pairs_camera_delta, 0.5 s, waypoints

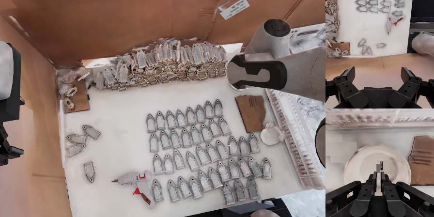R 322 -126 937, 4 29 96, 18 94 -29, 7. L -253 31 400, -1 36 93, 19 92 -35, 85. Camera 901, 0 -32 -95

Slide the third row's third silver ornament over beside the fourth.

R: position x=-4 y=-7 z=+9 rotation rx=+0.4 ry=-1.7 rz=-0.3 grip=+12 | L: position x=+0 y=+1 z=+0 rotation rx=+0.0 ry=-0.1 rz=+0.0
